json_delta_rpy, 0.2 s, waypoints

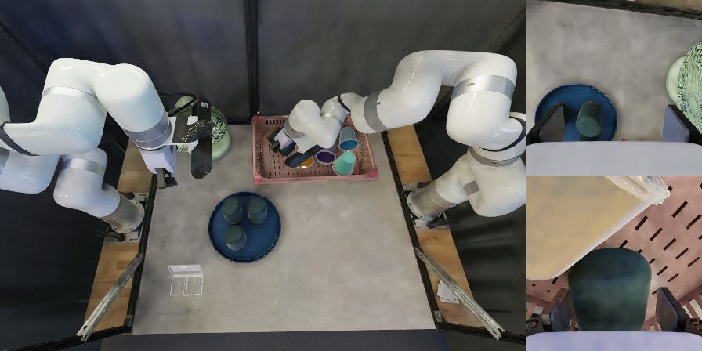R 264 -35 38, 25 17 -95, -58 82 0, 79. L 22 280 328, 7 11 -99, 99 8 8, 89. Camera -278 56 883, 43 -1 -90, -4 -100 -1

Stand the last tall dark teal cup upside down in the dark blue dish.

{"right": {"position": {"x": 0.3, "y": -1.4, "z": -11.3}, "rotation": {"roll": -0.2, "pitch": 0.1, "yaw": -0.1}}}
